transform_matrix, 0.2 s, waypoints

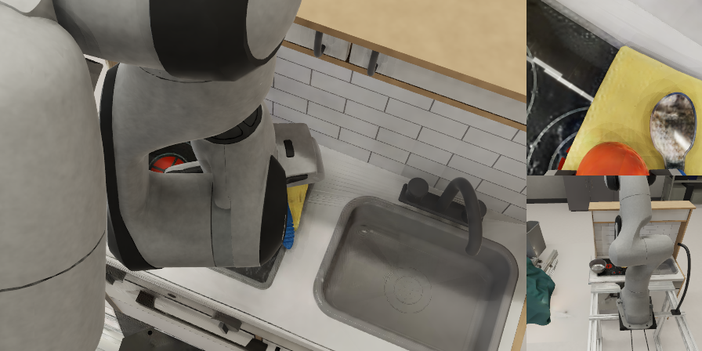R 376 9 32, 14 0 -99, 54 -84 8, 39. Camera 57 -149 886, 37 16 -91, 39 -92 0
matrix: 0.832 0.537 0.140 0.376 0.543 -0.840 -0.001 0.009 0.117 0.077 -0.990 0.032; gripper: 0.039

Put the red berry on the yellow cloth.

matrix: 0.831 0.539 0.139 0.376 0.544 -0.839 -0.001 0.009 0.116 0.077 -0.990 0.032; gripper: 0.054
